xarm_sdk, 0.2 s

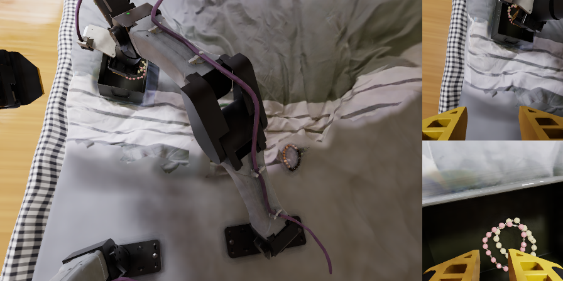R 495 139 81, 35 41 -84, 91 -35 21, 18. L 277 217 318, 50 -1 -87, -1 -100 1, 39. Camera 72 -4 591, 32 -12 -94, -15 -99 8
right.set_servo_cartesian([495.0, 139.0, 81.5, 165.7, -30.1, 76.5])
right.set_gripper_position(164)
left.set_servo_cartesian([277.5, 217.4, 318.0, 179.5, -29.7, -0.5])
left.set_gripper_position(354)

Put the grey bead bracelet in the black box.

right.set_servo_cartesian([482.7, 116.3, 123.9, 167.6, -26.7, 69.6])
right.set_gripper_position(168)
left.set_servo_cartesian([277.6, 217.3, 317.8, 179.4, -29.7, -0.4])
left.set_gripper_position(345)
